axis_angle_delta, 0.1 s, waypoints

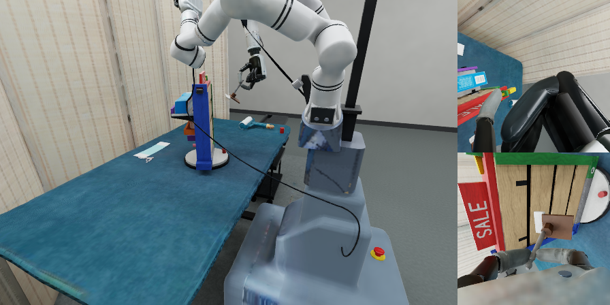R 342 -74 350, 63 52 -58, -53 -25 -81, 6, tips -1 99 112, -14 107 145, -15 87 76, -34 79 72, -51 80 66. L 509 47 583, 55 -72 -41, -3 -51 86, 88, tips 6 71 142, 17 149 151, 21 87 84, 37 78 73, 54 80 67. Camera 1 906 486, 34 -85 -40, -93 -37 -1

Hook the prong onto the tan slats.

right position: 1.8 1.7 -1.8; rotation: 0.77 -0.21 -0.61 5.1; gripper: 0.0; thumb: 0.0 0.0 0.0
left position: 0.0 0.0 0.0; gripper: 8.9; thumb: 0.0 0.0 0.0; index: 0.0 -0.2 0.0; ring: 0.0 0.0 0.0
